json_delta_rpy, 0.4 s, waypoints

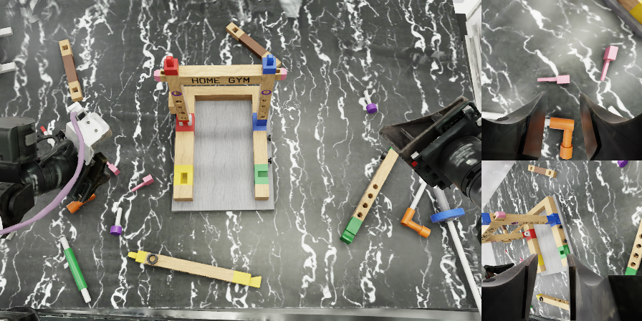R 309 -252 252, 79 23 -56, -26 -70 -67, 31. L 302 232 58, 53 -48 -70, -67 -75 0, 33. Camera 61 -27 803, 34 0 -94, 4 -100 2

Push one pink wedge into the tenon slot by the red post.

{"right": {"position": {"x": 10.8, "y": -30.1, "z": -9.7}, "rotation": {"roll": -4.9, "pitch": -1.8, "yaw": -6.0}, "grip": 0.33}, "left": {"position": {"x": 0.2, "y": 0.0, "z": 0.7}, "grip": 0.38}}
